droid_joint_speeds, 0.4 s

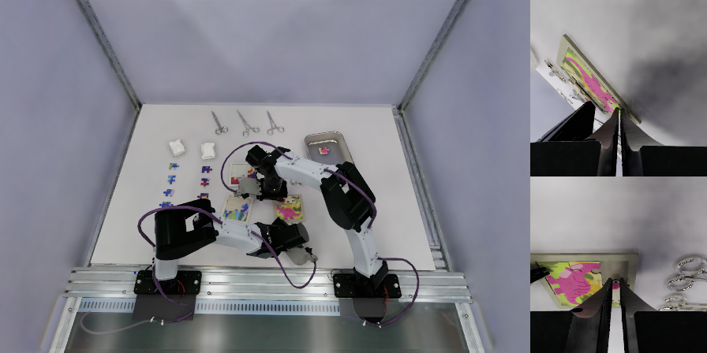R joints 45 121 92 -57 -3 -51, 287 -41 23, 0 7 -100, 99 12 1, 6. L joints -76 109 54 -2 -29 67, 205 -48 14, 58 -33 -74, -50 57 -65, 0. Camera -176 0 942, 52 1 -86, 2 -100 0

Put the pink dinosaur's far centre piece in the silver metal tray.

[0.00, 0.00, 0.00, 0.00, 0.00, 0.00, 1.00, 0.00, 0.00, 0.00, 0.00, 0.00, 0.00, 1.00]
